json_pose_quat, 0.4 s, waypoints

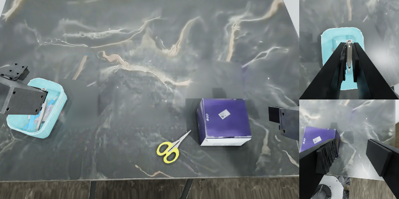R 447 -311 135, 47 4 -88, 9 -100 0, 52. L 513 211 92, 35 -15 -92, -39 -92 0, 9. Camera 280 -37 554, 43 0 -90, -1 -100 0
{"right": {"position": [0.447, -0.311, 0.135], "rotation": [0.012, -0.970, -0.041, -0.240], "gripper": 0.052}, "left": {"position": [0.513, 0.211, 0.092], "rotation": [0.041, 0.961, -0.197, 0.191], "gripper": 0.009}}

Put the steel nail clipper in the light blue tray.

{"right": {"position": [0.447, -0.311, 0.136], "gripper": 0.050}, "left": {"position": [0.510, 0.218, 0.054], "rotation": [0.038, 0.963, -0.194, 0.184], "gripper": 0.023}}
